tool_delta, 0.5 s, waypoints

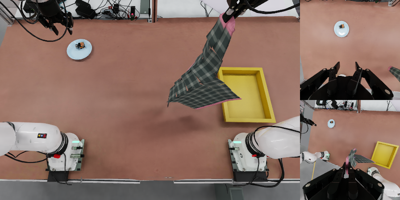R 207 328 360, -27 96 3, 93 26 25, 12. L -404 603 567, -3 100 -4, 100 3 7, 59. Camera 1038, -1 93 36, 100 1 0

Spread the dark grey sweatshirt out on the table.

R492423520514500496488 L458542548498502499499
